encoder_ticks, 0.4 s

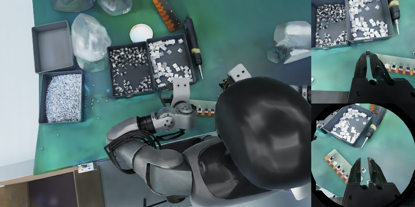R joints -69 -87 94 -42 86 2 -31, 244 -124 98, 63 32 -71, 46 -89 1, 15. L joints -50 45 -63 -40 -102 18 92, 233 52 84, 62 -5 -79, -14 -99 -5, 9. Camera 38 160 756, 26 -5 -96, -19 -98 0
1266,1061,3114,1570,3027,2067,1699,15,1475,2556,1327,1597,888,2248,3091,9

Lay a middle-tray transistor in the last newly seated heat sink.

1266,1061,3114,1570,3027,2067,1699,14,1365,2405,1044,1703,876,2055,3037,1
